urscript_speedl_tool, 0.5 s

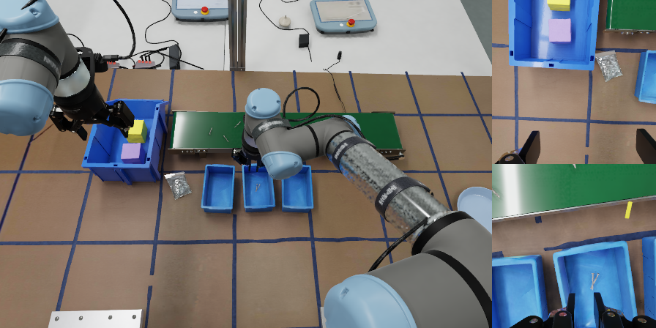R 44 867 436, 0 100 0, 99 0 -12, 20. L -298 609 381, 1 100 1, 100 -1 7, 88. Camera 915, 2 89 46, 100 -2 0

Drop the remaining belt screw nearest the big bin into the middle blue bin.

speedl(in_tool([0.055, -0.048, -0.002, 0.00, -0.01, 0.03]), a=5) # right
rq_move(196) # right
speedl(in_tool([0.000, 0.000, 0.000, 0.00, 0.00, 0.00]), a=5) # left
rq_move(0) # left
